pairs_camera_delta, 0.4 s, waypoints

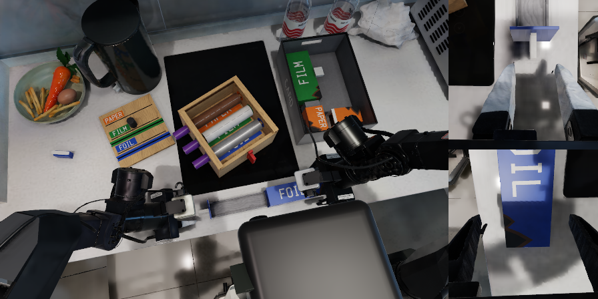R 226 84 682, -27 34 90, -17 -94 30, 72. L -81 150 680, 63 11 77, 19 94 -29, 31. Camera 743, 0 -29 -96

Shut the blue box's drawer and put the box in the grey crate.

R: position x=-5 y=+13 z=+37 rotation rx=+0.6 ry=-0.2 rz=-2.0 grip=+1 | L: position x=+24 y=+3 z=+27 rotation rx=+0.2 ry=+0.0 rz=-0.1 grip=+1
